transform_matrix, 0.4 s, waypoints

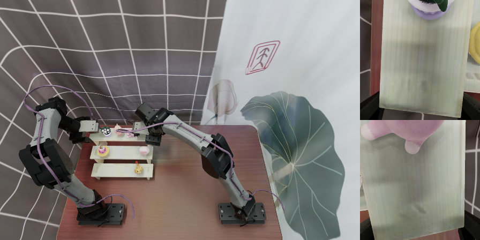R 320 91 156, 22 26 -94, 97 -8 21, 66. L 320 381 170, 12 -34 -93, -99 -7 -11, 67. Camera -122 -48 994, 53 1 -85, 0 -100 -1
right matrix: 0.026 0.974 0.224 0.320 0.963 -0.084 0.257 0.091 0.269 0.209 -0.940 0.156; gripper: 0.066
left matrix: 0.031 -0.992 0.125 0.320 -0.936 -0.073 -0.344 0.381 0.350 -0.106 -0.931 0.170; gripper: 0.067

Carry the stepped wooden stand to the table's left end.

right matrix: 0.020 0.972 0.235 0.318 0.959 -0.085 0.269 0.086 0.282 0.220 -0.934 0.152; gripper: 0.026
left matrix: 0.037 -0.988 0.148 0.319 -0.924 -0.090 -0.370 0.376 0.379 -0.123 -0.917 0.156; gripper: 0.025
